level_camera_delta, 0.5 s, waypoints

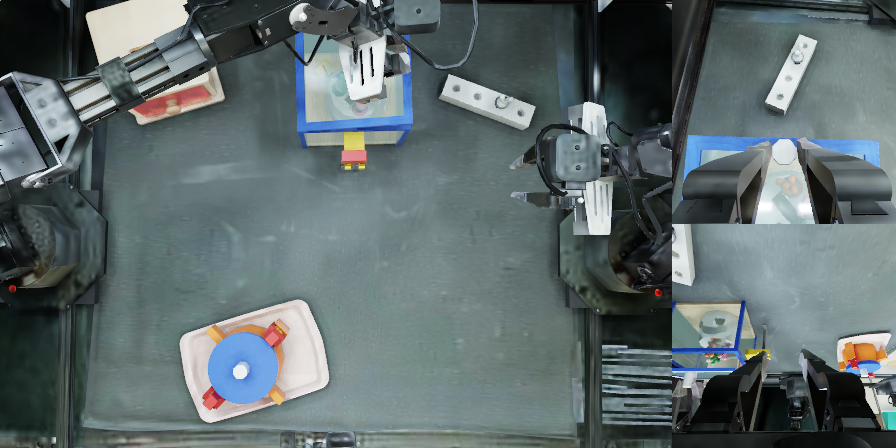R 242 674 88, -63 78 -1, 1 0 -100, 29. L 92 688 253, 64 77 1, 5 -2 -100, 18. Camera 870, 0 100 5, 100 0 0

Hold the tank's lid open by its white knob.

R499500500499501499501 L512520498500501517482
